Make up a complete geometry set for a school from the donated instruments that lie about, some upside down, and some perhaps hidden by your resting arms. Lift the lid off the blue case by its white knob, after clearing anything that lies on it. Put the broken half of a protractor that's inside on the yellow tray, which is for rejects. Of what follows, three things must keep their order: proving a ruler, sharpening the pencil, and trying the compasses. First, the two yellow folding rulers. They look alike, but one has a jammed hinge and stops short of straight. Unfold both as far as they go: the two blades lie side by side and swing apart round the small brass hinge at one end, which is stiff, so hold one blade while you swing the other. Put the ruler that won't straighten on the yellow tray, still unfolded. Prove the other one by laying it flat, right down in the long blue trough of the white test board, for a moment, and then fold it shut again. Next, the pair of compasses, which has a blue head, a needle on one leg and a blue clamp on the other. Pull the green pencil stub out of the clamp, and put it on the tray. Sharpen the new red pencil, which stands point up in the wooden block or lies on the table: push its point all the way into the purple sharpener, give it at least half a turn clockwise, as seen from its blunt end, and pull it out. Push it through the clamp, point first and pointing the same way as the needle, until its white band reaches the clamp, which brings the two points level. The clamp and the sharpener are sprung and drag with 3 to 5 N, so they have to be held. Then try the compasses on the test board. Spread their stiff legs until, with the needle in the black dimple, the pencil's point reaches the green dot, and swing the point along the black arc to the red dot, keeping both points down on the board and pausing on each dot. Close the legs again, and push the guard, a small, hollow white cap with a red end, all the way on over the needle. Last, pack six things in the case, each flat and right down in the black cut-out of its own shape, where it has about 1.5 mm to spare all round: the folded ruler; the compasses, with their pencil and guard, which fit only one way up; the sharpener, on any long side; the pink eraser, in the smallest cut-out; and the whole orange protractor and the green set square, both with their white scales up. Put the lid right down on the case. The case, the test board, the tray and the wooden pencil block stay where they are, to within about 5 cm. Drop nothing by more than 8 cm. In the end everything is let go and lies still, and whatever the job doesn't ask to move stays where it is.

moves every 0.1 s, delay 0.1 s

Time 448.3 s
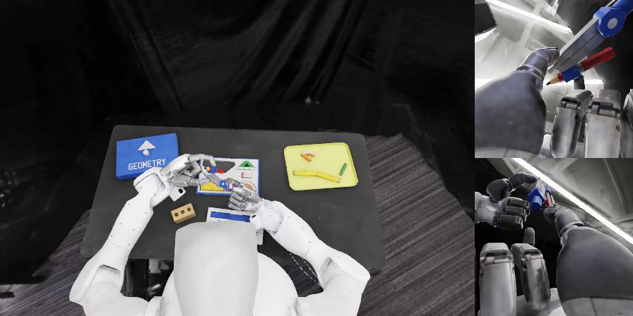C564 R494727331447416489575460448028e579731258 L478700332594490466532485594037e395729255

hold
hold
R497495499499500500494
R494490498499500500494
R493490497
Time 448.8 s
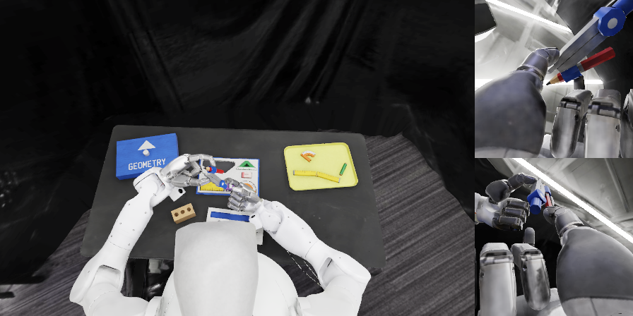C564 R493725330447416490575459448026e580731258 L478700332594490467532486594037e396729255

R493490498
R493489498
R493488498
R495491500500500500493
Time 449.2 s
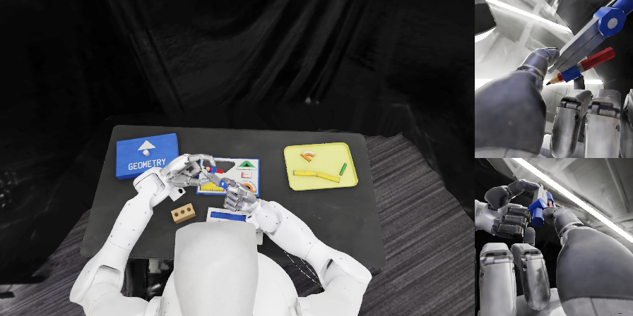C564 R490720329447416490575459448024e580731258 L478700332594490467532486594037e396729255

R496493501500500500493
R498496501500500500488
R500498501500500500490
R500499500500500500494
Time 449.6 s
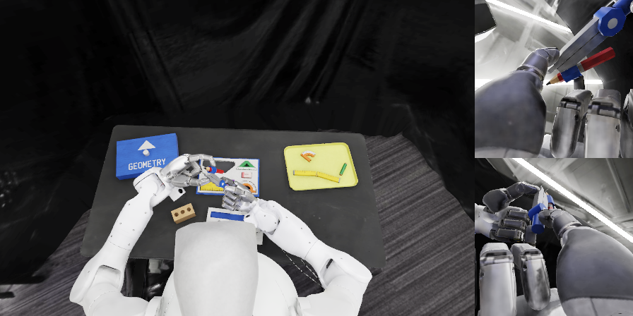C564 R488718329447416490575459448014e580730259 L478700332594490467532486594037e396729255

R500500500500500500494
R500500500500500500494
R500499500
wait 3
L500500500500500500519
L500500500500500500519
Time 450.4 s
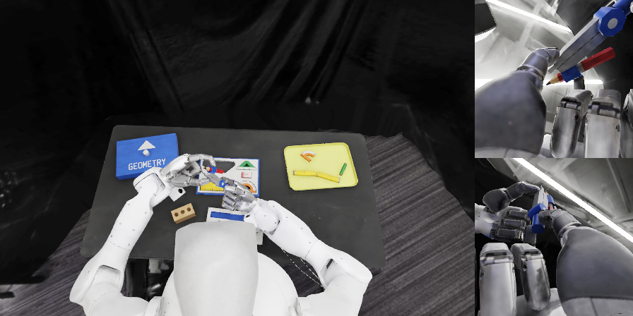C564 R488718329447416490575459448014e581730259 L478700332594490467532486594039e396729255

L500500500500500500509
hold
hold
hold
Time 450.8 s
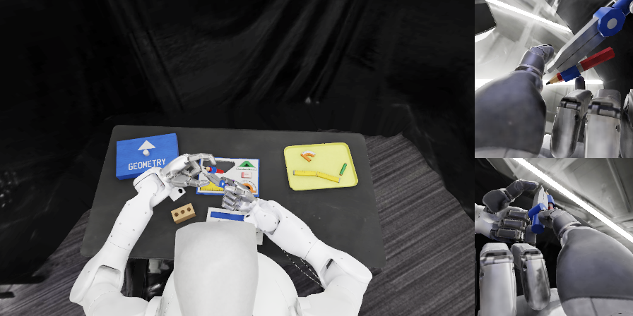C564 R488718329447416490575459448014e581730259 L478700332594490467532486594050e395729255

hold
L494501502
L489501504
L487501505
L492500503
L493502503499500502500e502503498
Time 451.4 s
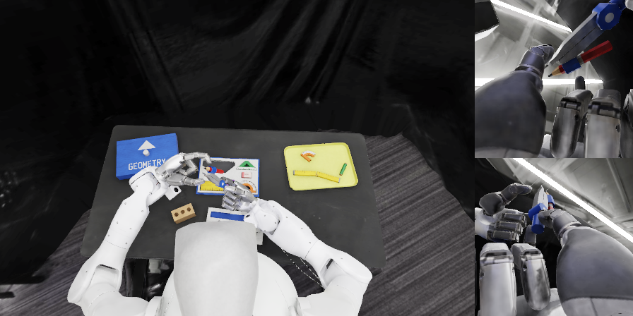C564 R488718329447416490575459448014e581730259 L474700334594490467532486594050e394728255

L490505503498500505500e500501497
L489507504498500506500
L488507504498500506500
L493504502499500503500
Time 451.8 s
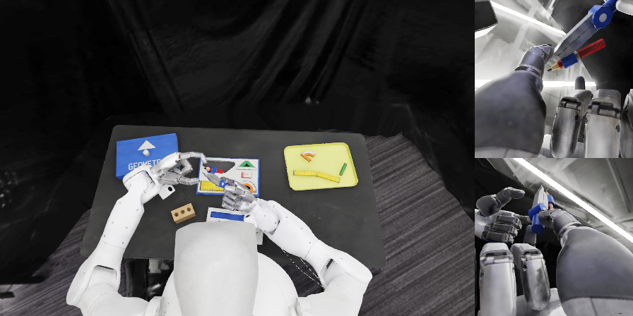C564 R488718329447416490575459448014e581730259 L470702335594495467533491594050e393727254

R504503501503499495490 L495506501497500506485
R509506502505498489490 L493510501495501511485
R508506501505499490490 L493509501496501510495
R507506501505499490490 L494509501496500511500
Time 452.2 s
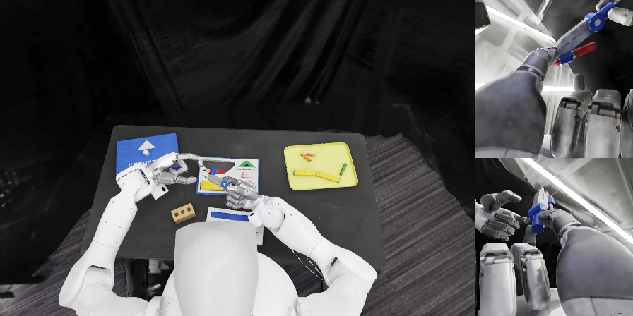C564 R490720330439422485572454447014e584728260 L467706335594504466534499594037e390724254

R509507501505498488490 L494511501494500513500
R507506501504498490490 L495508501495500510500
R506506501505498490490 L497509501496501510500
R508508501507498487490 L497512501495501513500
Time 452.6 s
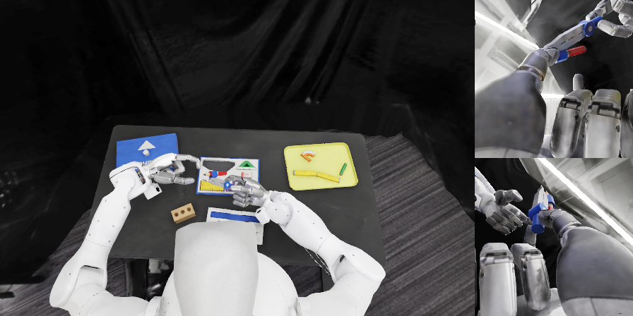C564 R493722330429434478565448445014e588724261 L465710336592517465534513593037e386720254

R506506501504499491490 L497508501496500510500
R505506501504499491490 L497508500496500510500
R505508501506498487490 L498512500494501513500
R504505501504498491490 L498508500496501509500e493486506
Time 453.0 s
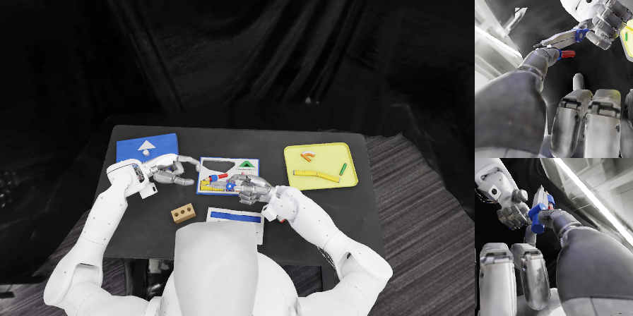C564 R496725331419448471557443441014e591720262 L464714336588530462531526591037e384716256

R503505501504498491490 L499508501496500509500e492485506
R504508501506498487490 L499512501494500514500
R503505501505499491490 L499508500496501510500
R502505501505499490490 L500507501497501509500
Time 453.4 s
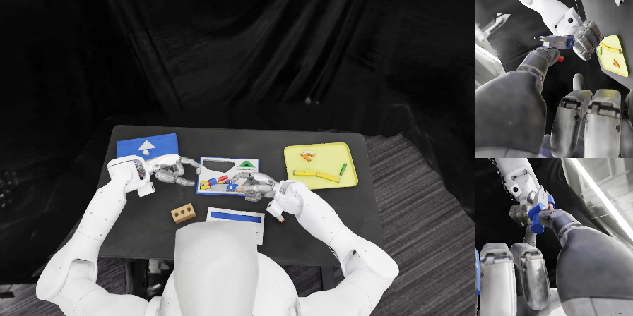C564 R498728331413464466550439438014e594716263 L463719336581540458527538589037e382711259

R502508502506498486490 L501512501495500513500
R502505502504499491490 L500508500496500509500e496486508
R502505501504499492490 L501507500496501509500e496482510
R502508502506498487490 L501511502495500513500
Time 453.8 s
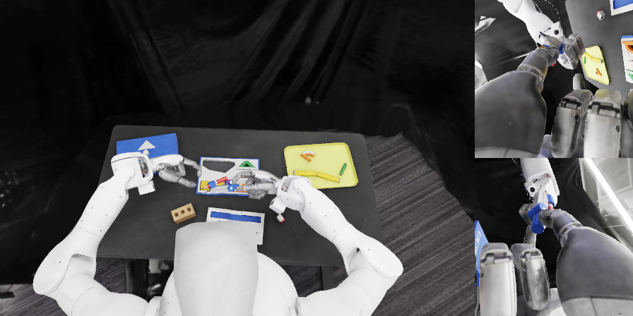C564 R499730332410480462542437434014e595713265 L464723336574549454521548585037e382708263

R501506502504499491490e504490506 L502508501496500509500
R500505501504499492490 L503507500496501508500
R500506502505498489490 L504509500495501511500e501482514
R500506502504498490490 L504508500496500510500e499478514
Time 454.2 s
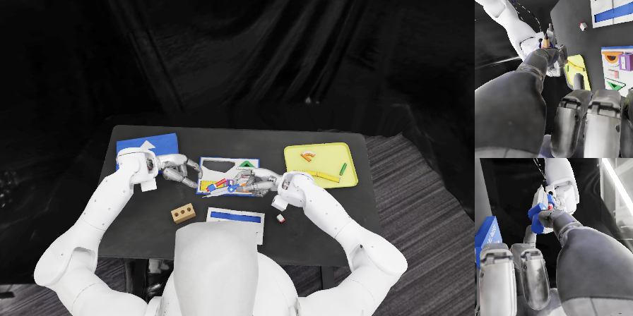C564 R499733333409497459534437430014e597709267 L465727336565556450513557581037e383704268

R499505501504499492490 L502506502497500509500
R499505501504499492490 L503507501497501508500
R499504501503499493490 L504506500497500507500
R499504501503499494490 L504505501497500507500e500472512
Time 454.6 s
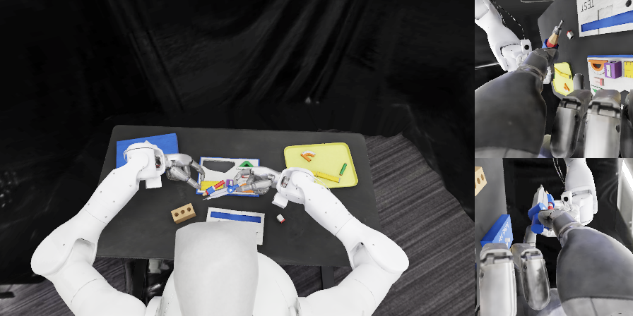C564 R498735334410511457527438427014e597708268 L467731336557562446506563578037e384698273

R499504501502499495490 L502503501498500505500
R499503501502500495490 L502502501499500504500
R498503501502500495490 L502504500498500505500
R499503501502499496490 L502503501498500505500
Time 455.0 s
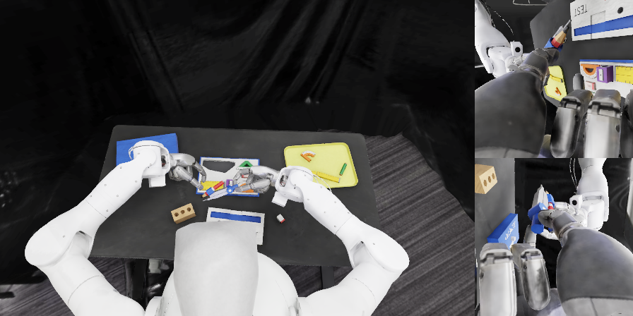C564 R498736334412520457523439424014e597707269 L468733336552564443501566575037e384689277

R499502500502499496490 L502503501499500504500
R499502500502499496490 L502502501499500503500
R499503501502500496490 L502502501499500503500
R498503501501500497490 L502502501499500503500
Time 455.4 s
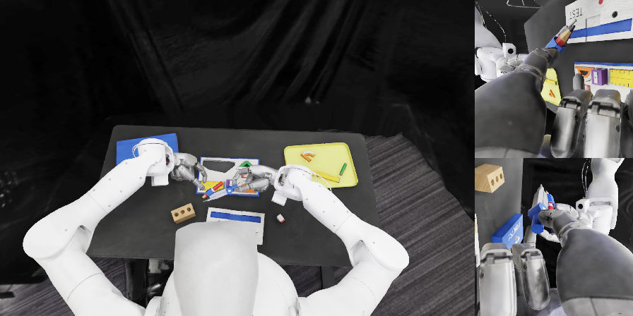C564 R497737334414526457520440423014e597706270 L469734336548565441497568573037e386683280

R499502500501499497490 L501503500499500503500
R499502500501499497490 L501502500499500503500
R499502500501500497490 Le503485504
R499503501502500496490
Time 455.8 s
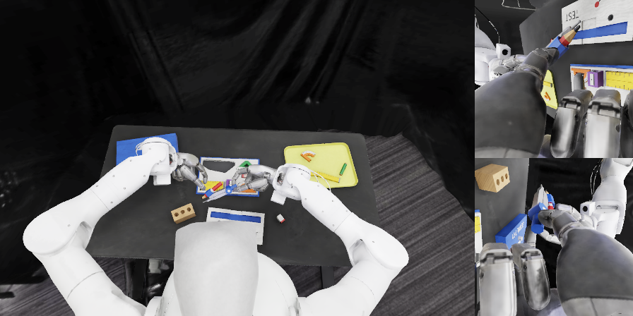C564 R497738334415530457518440422014e596705271 L469735336545566440494569572037e388679282

R499503501503499495490
R498503501502499495490
R498503501502499495490 Le503484502
R498503501502499495490 Le504479503
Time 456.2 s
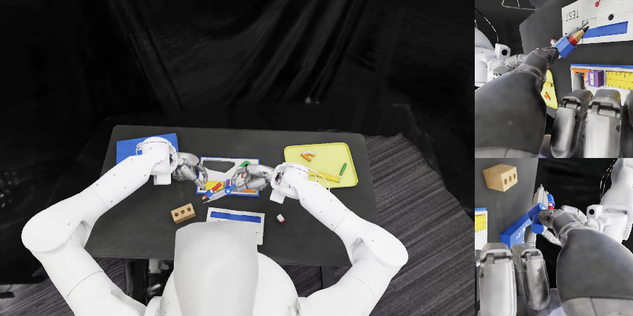C564 R496739335418538457515442420014e596705272 L469735336545566440494569572037e388677283

R498503501502500496490 L500498502
R499502500e501494503
Re502494502
hold
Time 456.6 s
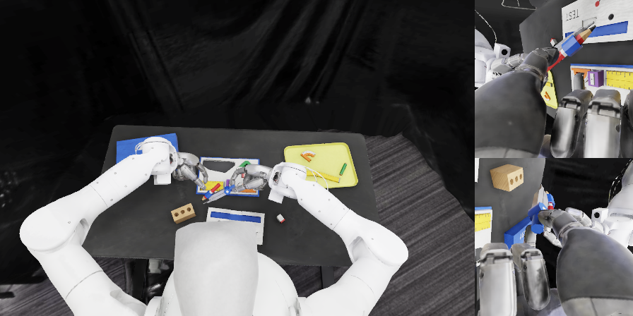C564 R496740335420542458513443419014e596703273 L469735336545566440494569572037e389673283

hold
hold
hold
hold
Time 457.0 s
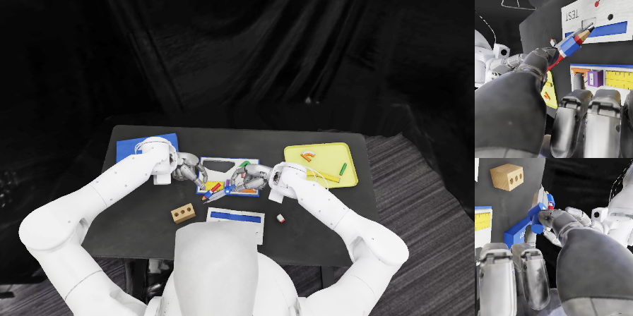C564 R496740335420542458513444418014e596703273 L469735336545566440494569572037e389672283

hold
hold
L502503497500500500493
L503505494500500500493
L502505494
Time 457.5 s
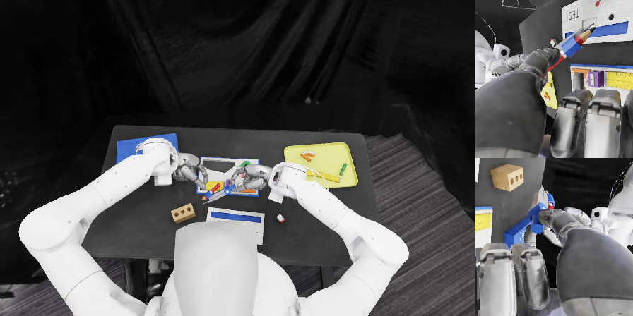C564 R496740335420542458513443419014e596703273 L470736335545566440494569572032e389672283

L502505495e503486501
L502505496e504483502
L502501498
L502503497
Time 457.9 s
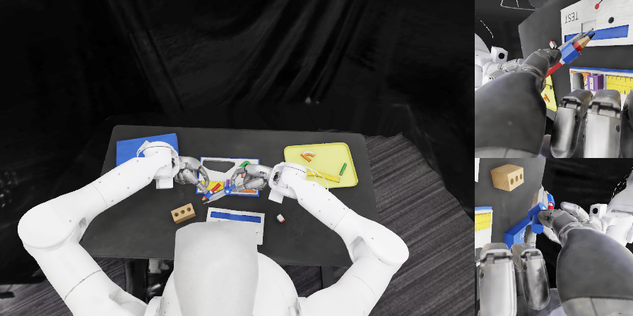C564 R496740335420542458513443419014e596703273 L471738334545566440494569572031e390668284

L502503497
L501503496e504488501
L501503497500499499500e505485501
L502502498
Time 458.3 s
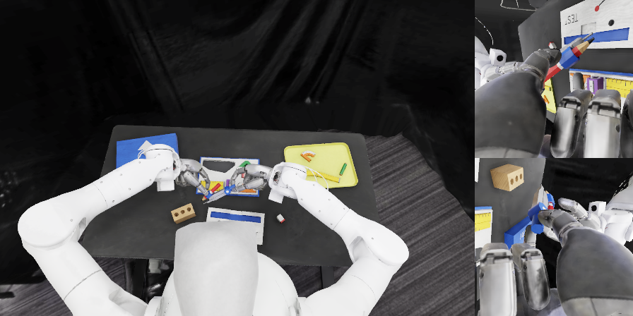C564 R496740335420542458513443419014e596703273 L471739332546566440494569572031e390666284

L501502497
L501502498
L501503498e505491502
L501503497e506489502
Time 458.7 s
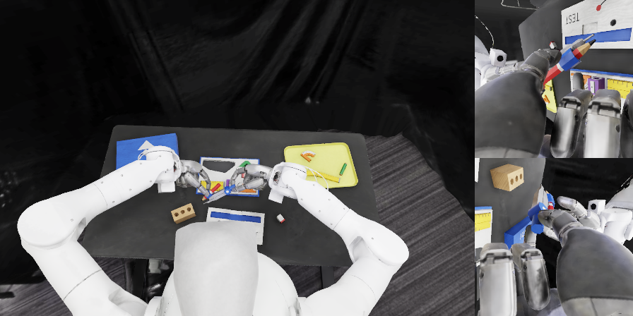C564 R496740335420542458513443419014e596703273 L472740331547566441494569572031e391665284

L501501498
L501501498
L502502498500500500493
L502502498500500500493
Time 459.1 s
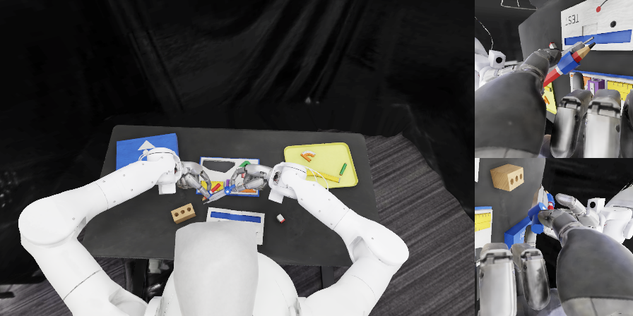C564 R496740335420542458513443419014e596703273 L473741331546566441494569572029e392662285

L502502498e506492502
L502502499e507491503
L502501500
L500501499500500500488
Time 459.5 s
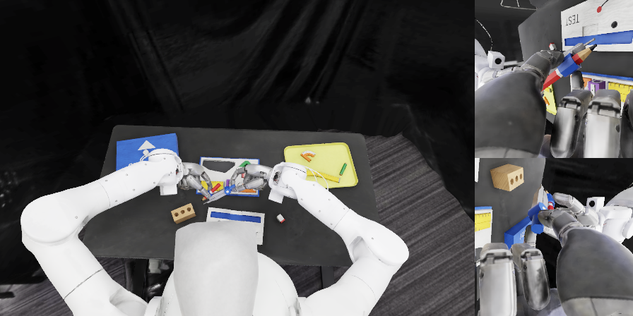C564 R496740335420542458513443419014e596703273 L474741330546566441494569572024e394660285

L500500499500500500488
L500500500500500501493
L499500500500500501494
L499501500500500500494
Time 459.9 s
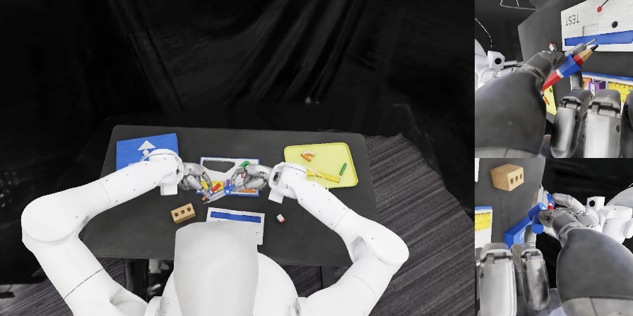C564 R496740335420542458513444418014e596703273 L474741330546566441494569572019e394660286

L500501500500500500504
hold
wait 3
L499498502500504504500
L499496504500507507500
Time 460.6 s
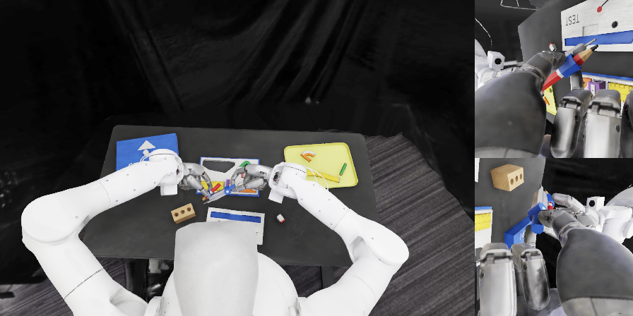C564 R496740335420542458513443419014e596703273 L474741330545566440494569572019e395660286

L499495505500508508500
L499495505499508509500
L500495505499508509500e524484509
L500495505500508508500e526483508
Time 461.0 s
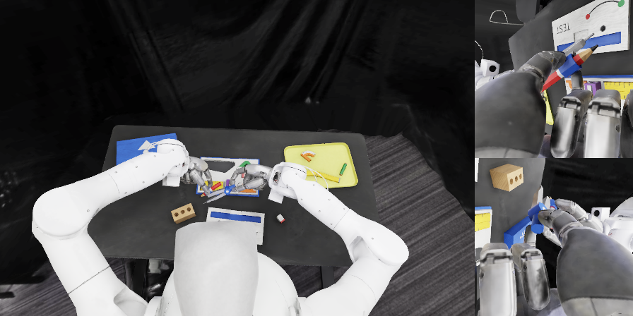C564 R496740335420542458513444419014e596703273 L473739332529570435494569572019e402656290

L501495505500508508500
L501495505500508509500
L501495505500508509500
L501495505500508508500
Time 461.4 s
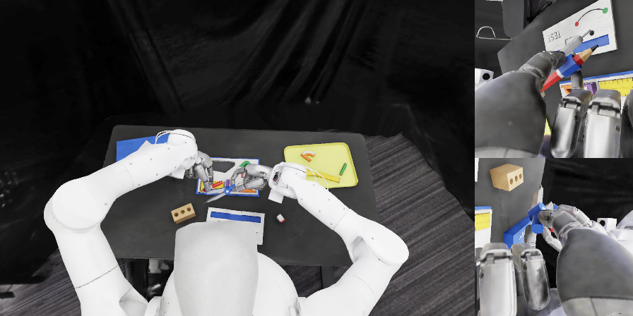C564 R496740335420542458513444418014e596703273 L474737334512572432494569572019e412651293

L501498503500504504500e518491502
Le510492500
hold
hold
